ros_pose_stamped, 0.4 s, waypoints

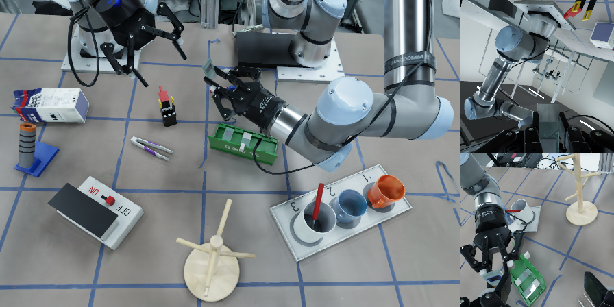R 444 -83 337, 38 55 -74, 50 -80 -34, 88. L 400 11 289, -62 -78 2, 73 -58 -36, 26. Camera 881 -1 772, -51 8 -86, 2 100 8
right_pose: {position: {x: 0.4439, y: -0.0828, z: 0.3368}, orientation: {x: -0.910, y: -0.203, z: -0.264, w: 0.245}}
right_gripper: {position: 0.0880}
left_pose: {position: {x: 0.3997, y: 0.0106, z: 0.2890}, orientation: {x: 0.564, y: 0.416, z: -0.688, w: 0.188}}
left_gripper: {position: 0.0256}

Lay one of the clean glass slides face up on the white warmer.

right_pose: {position: {x: 0.3825, y: -0.0456, z: 0.3451}, orientation: {x: -0.808, y: -0.291, z: -0.372, w: 0.352}}
left_pose: {position: {x: 0.3995, y: 0.0104, z: 0.2890}, orientation: {x: 0.564, y: 0.416, z: -0.689, w: 0.187}}
left_gripper: {position: 0.0000}
